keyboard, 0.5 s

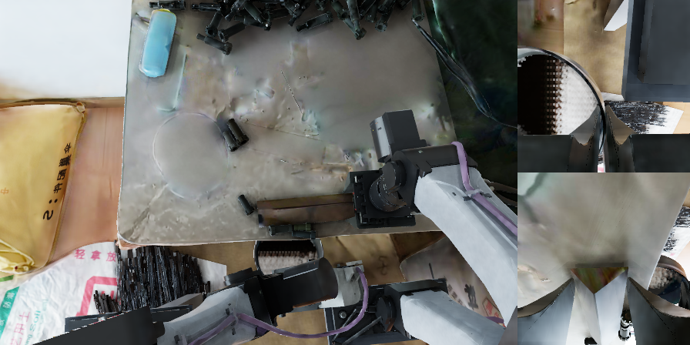R 177 687 105, 2 100 -2, 6 -2 -100, 51. L 80 745 -45, 54 84 4, 16 -6 -99, 5. Camera 704, 0 97 24, 100 0 0

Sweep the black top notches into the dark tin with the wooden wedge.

R> d2 s15 x41 L> x5
